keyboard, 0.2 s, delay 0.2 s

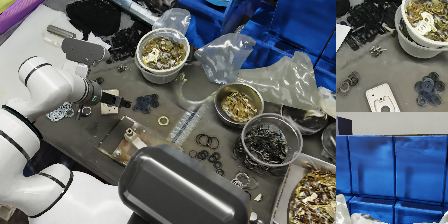R 471 724 258, 30 25 92, 95 -2 -31, 64. L -136 818 506, 25 88 41, 93 -9 -36, 63. Camera 919, 0 87 50, 100 0 0

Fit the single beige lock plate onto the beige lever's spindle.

L> a8 f21 w11 k4 q7 j2
